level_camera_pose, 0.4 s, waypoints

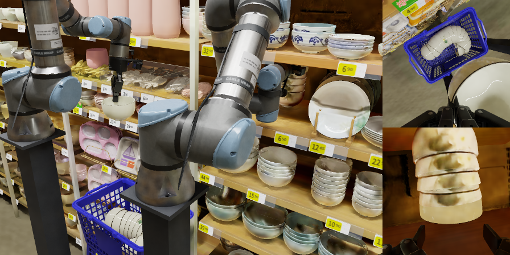R 390 293 1383, 45 4 89, -88 -11 46, 88. L -311 428 1362, -12 97 -21, 39 -15 -91, 4. Camera 485, 0 38 93, 100 0 0
R597573596545504589412489546088 L422607591488597479539485409004

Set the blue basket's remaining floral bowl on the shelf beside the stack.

R562579592527512596404494528088 L423607591488597479539485409000
